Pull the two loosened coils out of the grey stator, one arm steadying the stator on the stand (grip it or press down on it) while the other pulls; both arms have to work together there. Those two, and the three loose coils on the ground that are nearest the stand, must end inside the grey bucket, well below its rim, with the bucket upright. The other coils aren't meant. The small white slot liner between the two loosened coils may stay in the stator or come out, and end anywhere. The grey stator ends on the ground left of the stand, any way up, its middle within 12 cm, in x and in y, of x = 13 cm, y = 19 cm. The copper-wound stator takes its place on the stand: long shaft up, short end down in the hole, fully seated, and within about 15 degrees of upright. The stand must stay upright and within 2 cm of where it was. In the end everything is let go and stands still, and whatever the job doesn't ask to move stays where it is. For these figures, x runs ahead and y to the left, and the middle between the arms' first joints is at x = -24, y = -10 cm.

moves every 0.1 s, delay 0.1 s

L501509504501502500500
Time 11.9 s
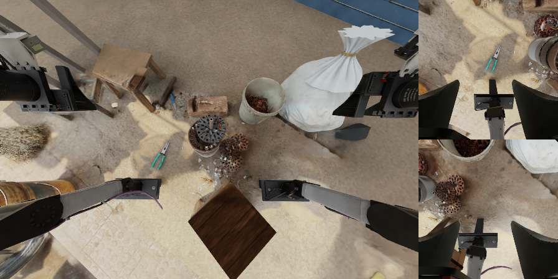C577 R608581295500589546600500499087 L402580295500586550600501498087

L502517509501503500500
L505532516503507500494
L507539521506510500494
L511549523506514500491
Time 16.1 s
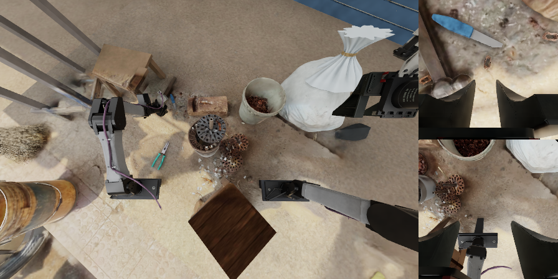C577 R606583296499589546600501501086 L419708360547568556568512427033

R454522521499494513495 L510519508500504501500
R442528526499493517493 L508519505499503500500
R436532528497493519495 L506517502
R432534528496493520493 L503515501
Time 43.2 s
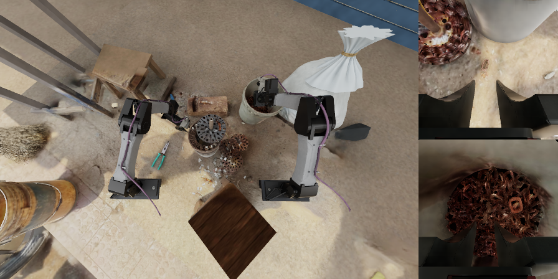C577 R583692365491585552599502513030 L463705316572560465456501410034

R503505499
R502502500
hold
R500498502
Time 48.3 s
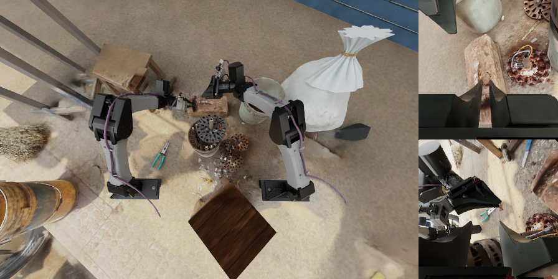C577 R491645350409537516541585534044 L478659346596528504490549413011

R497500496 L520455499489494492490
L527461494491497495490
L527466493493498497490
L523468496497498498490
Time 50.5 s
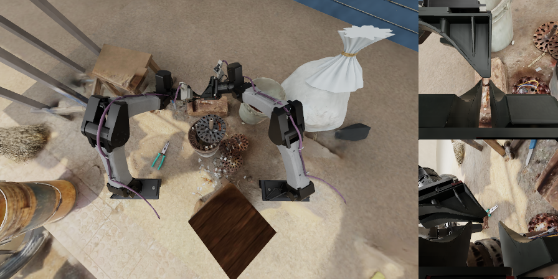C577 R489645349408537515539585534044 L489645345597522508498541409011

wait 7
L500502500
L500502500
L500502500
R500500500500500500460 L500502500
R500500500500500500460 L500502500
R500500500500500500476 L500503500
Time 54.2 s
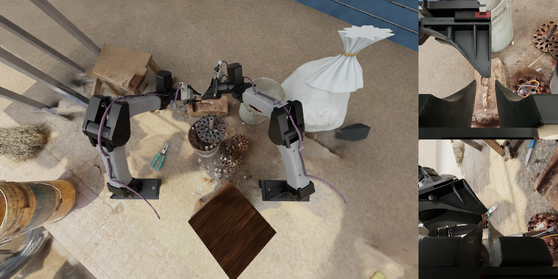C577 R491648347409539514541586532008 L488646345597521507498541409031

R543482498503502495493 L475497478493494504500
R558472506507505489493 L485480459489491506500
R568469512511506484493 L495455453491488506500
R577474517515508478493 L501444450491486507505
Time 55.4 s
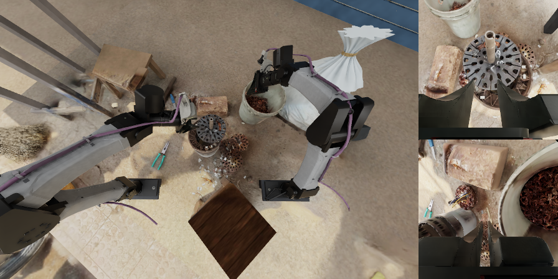C577 R565645358463584541593532519008 L490618291585550518520502402037

R591495523513510467493 L515496505497488502500
R573522518510508473493 L508494512500491500500
R556547512507505479493 L503498511500493501500
R533575497500503486493 L501498507501496501500
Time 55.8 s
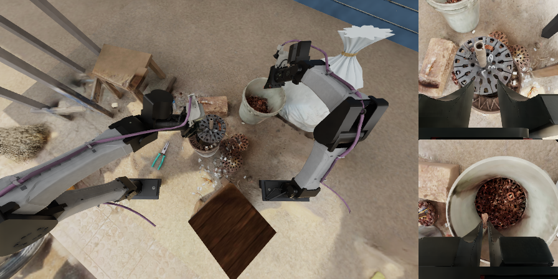C577 R585647368485582555599509514008 L493618292583551523526500403037

R518592491495501491493 L502496506501497501500
R510599486492501494493 L502496506501497500500
R508596484492501495493 L502496505
R507576486494501496493 L501498503
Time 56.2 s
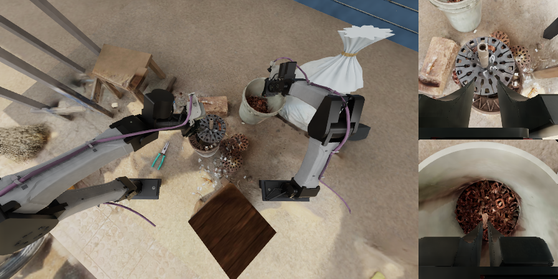C577 R588674368489583555599504513008 L493617293582551524528501404037

R506560487495500497493 L501498503
R506545489496500497493 L500499502
R505537489497500497493
R505527490497500498493
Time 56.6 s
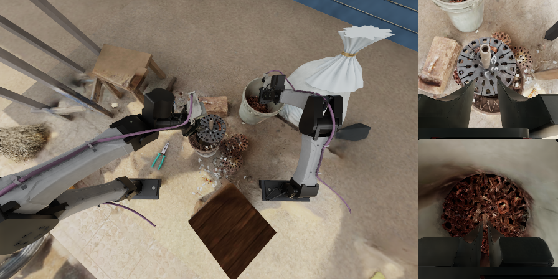C577 R588688368490584554599503513008 L493617293582551526529501404037

R505519490497501498493
R504514490497501498523
R504512491497501498523
R505512491497500498517
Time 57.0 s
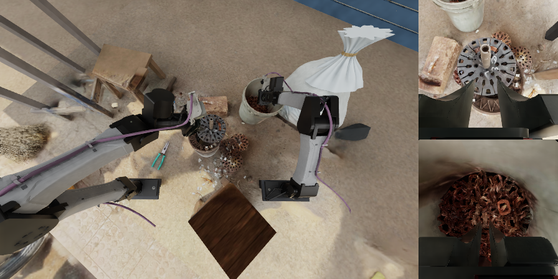C577 R588690367490584554599504513029 L493617293582551526529501404037

R505512491498500498500
R504511491498500498500
R504510491497501498500
R503507494
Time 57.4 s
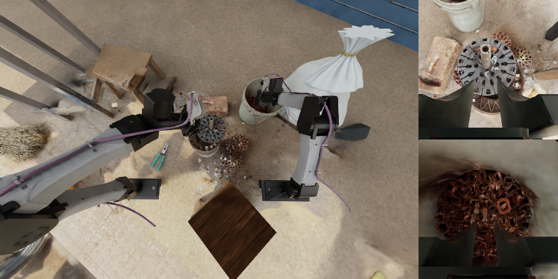C577 R589692366491585553599502513030 L493617294582551526529501404037

R502503497
R501501498
R500501498
hold
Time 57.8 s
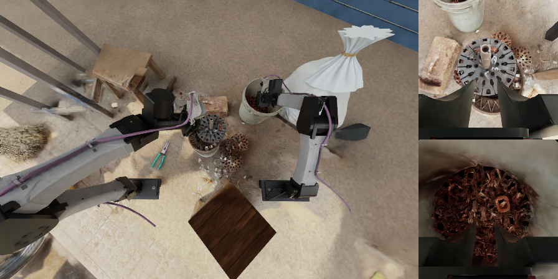C577 R589693365492585552599502513030 L493617294582551526529501404037

hold
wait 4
R500489501 L507502501
R500479501 L514503503
R500457504 L518504505500501501500
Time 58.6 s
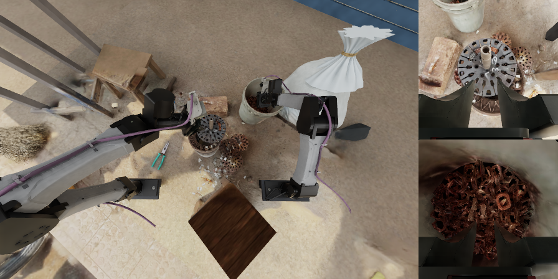C577 R589694363492587548599502513030 L495618294582552525528501404037

R500433511505500500500 L520500507
R499402520508500501500 L519497509
R499382527511500501500 L518497508
R498372531513500501500 L517498508
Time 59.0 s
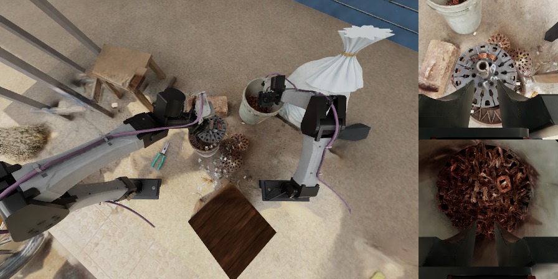C577 R589680358492591540599503512030 L501620295582552523527501404037

R496370530514500501500 L516499507
R481385509510500502500 L511498506
R466400490507500503500 L506497504
R450429469502501504500 L503495504
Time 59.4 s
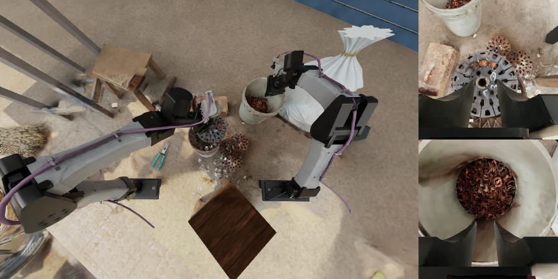C577 R588652357493592539599503512030 L504621296582553523527501404037

R436450459500501505500 L503494504
R432469446496502506500 L503495503
R435481439493504506500 L502497502
R437484439492506506500 L501499501501499500484
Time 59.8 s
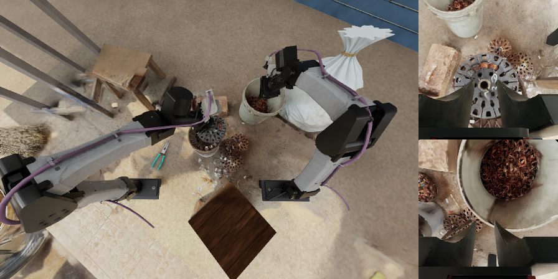C577 R565645337489595529599507513030 L505620297582552525528502404034

R437482440492506507500 L500499501500499500484
R435477442491506508500 L500500500500500500470
R433474442488507509500 L500500500500500500479
R430465449482508511500 L500503500500500500486
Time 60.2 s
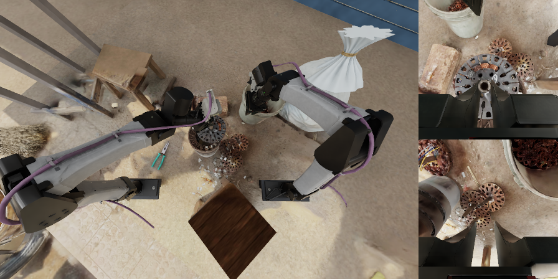C577 R549644318489598514599510510030 L505619297582552525528502404015

R426455457477509514500 L500505500500500500486
R427449482477509517500 L499505500500500500486
R433454492475509518500 L499505500
R440473492481507516500 L499505500
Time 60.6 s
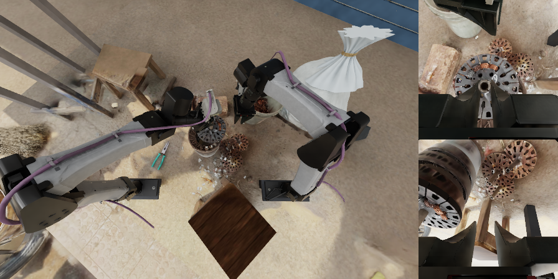C577 R530631305481596482598518497030 L505619297582552525528502404015

R442488487489505514500 L499505500
R451494481495503510500 L499505500
R459495480498502507500 L499506500
R474494488499502506500 L499505499
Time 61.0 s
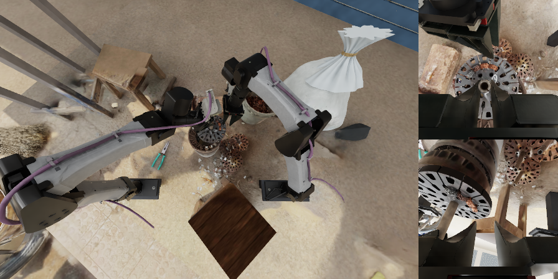C577 R518631301475594476597524493030 L505619297582552525529502404015

R486493493499502504500 L499505499
R491490497500502504500 L499506500
R491490499501501504500 L499506499
R491490498501501504500 L499505499
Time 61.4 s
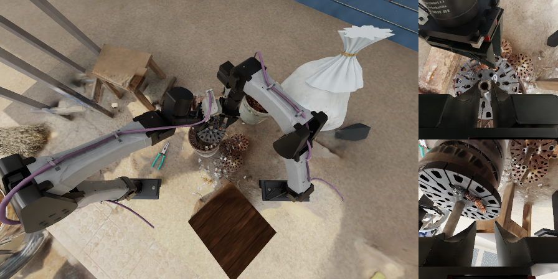C577 R516632299475593474597524492030 L505619297582551525529502404015

R491490499501501504500 L499505500
R492490499502500504500 L499506500
R493491499502500503500 L499505499
R495492499502499503500 L499506499
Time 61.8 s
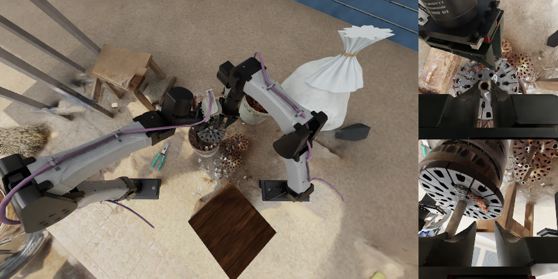C577 R515632299473592474596526491030 L505619297582551525529502404015

R497492500 L499505500
R499493501 L499506499
R500493502 L499505499
R500493502 L499505500
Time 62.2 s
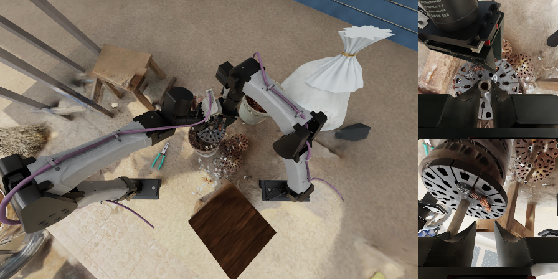C577 R514631299472592474596527491030 L505619297582551525529502404015

R500495501 L499506500
R500497501 L499506499
L499505499
L499505499
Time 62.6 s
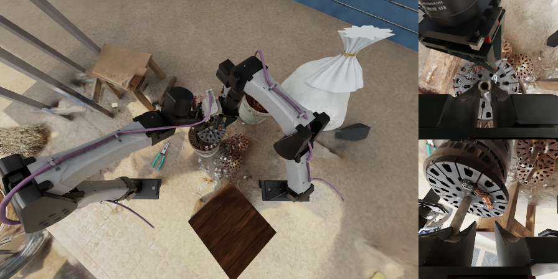C577 R514630299471592475596528491030 L505619297582551525529502404015

L499506500
L499506499
R500507500 L499506499
R499513500501500499500 L499505500
R501518497 L499506499
R504522494497500497500 L499505499
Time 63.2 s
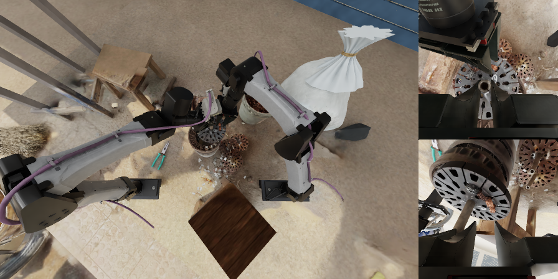C577 R512631301468592478595531492030 L505619297582551525529502404015

R505523493497500496500 L499505499
R505522494497500496500 L499505500
R505515494497500497500 L499505500
R505510494498500497500 L499505499
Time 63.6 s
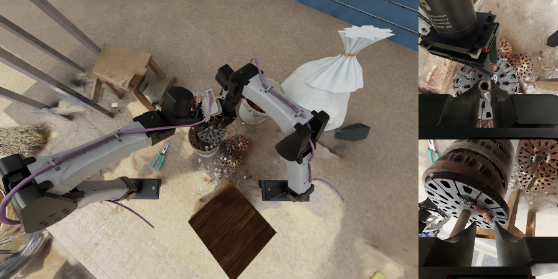C577 R512636300469592477595530492030 L505619297582551525529502404015

R505508494498500497500 L499505500
R505507494498500497500 L499506499
R504507495498500497486 L499505500
R504507495498500497486 L499506500
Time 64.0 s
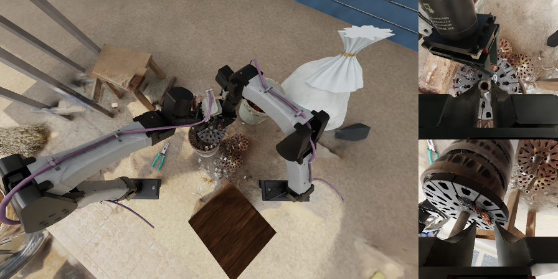C577 R513637300469592477595530492024 L505619297582551525529502404015

R503506496498500497492 L499505499
R503505497 L499505499
R502504498 L499505500
R502503498 L499506499
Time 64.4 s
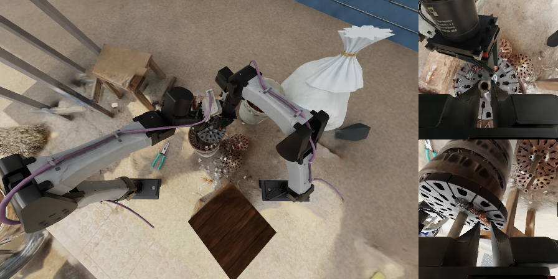C577 R513638299471593476596528492017 L505619297582551525529502404015

R501504499 L499506499
R501506499 L499505500
R501506499 L499506499
R501505500 L499505499
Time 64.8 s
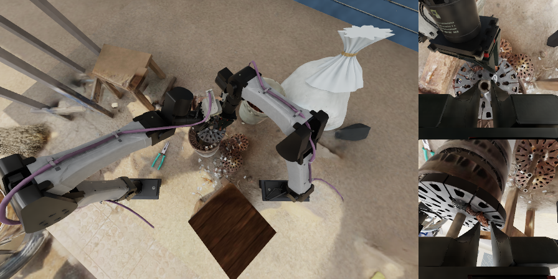C577 R513639299471593476596528492016 L505619297582551525529502404015

R501503500500500500484 L499506499
R501503501500500500484 L499505500
R501503501500500500494 L499505499
R501503502500500500495 L499505499
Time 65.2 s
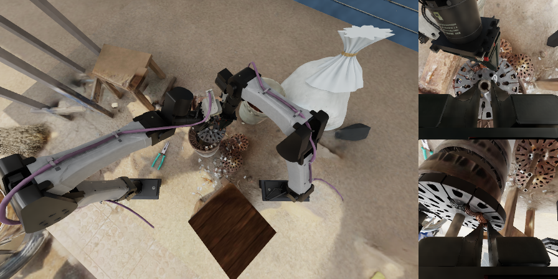C577 R513639298471593476596528492006 L505619297582551525529502404015

R501503502500500500495 L499506499
R500503501500500500495 L499506499
R500498501 L499506499
R501493501 L499505500
R500487501 L499505499
R499482503 L499505499
R498477503 L499506500
R496476503 L498506499
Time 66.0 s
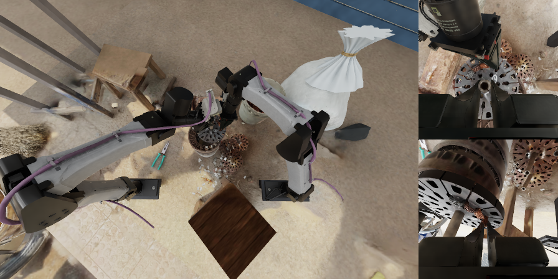C577 R514635298473593476596526492004 L505619297582551525529502404015

R496481503 L498505499
R496483503 L498505499
R496491503 L498505499
R496499503 L498506499
